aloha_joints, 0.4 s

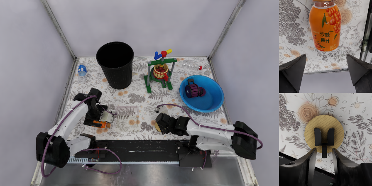R joints 64 61 27 -31 18 31, 121 -135 43, 46 23 -86, 48 -88 2, 33. L joints -15 64 46 -72 3 86, 157 294 101, -1 -5 -100, -98 19 0, 80. Camera -177 8 961, 51 1 -86, 1 -100 -1
[-0.265, 1.120, 0.803, -1.258, 0.047, 1.503, 0.91, 1.118, 1.062, 0.475, -0.535, 0.314, 0.550, 0.38]

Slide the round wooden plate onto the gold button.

[-0.265, 1.120, 0.803, -1.258, 0.047, 1.503, 0.92, 1.110, 1.065, 0.478, -0.529, 0.303, 0.543, 0.00]
